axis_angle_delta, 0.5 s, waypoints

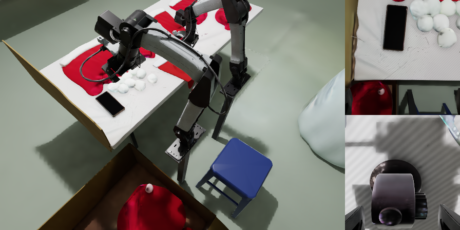R 349 -249 41, 2 0 -100, 14 -99 0, 70. L 279 282 296, 45 2 -89, 1 -100 -1, 98. Camera -201 572 800, 35 -43 -83, -77 -64 0

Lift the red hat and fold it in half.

right position: -3.7 4.9 6.7; rotation: 0.08 -0.91 -0.41 11.1; gripper: 6.4
left position: 0.0 0.0 0.0
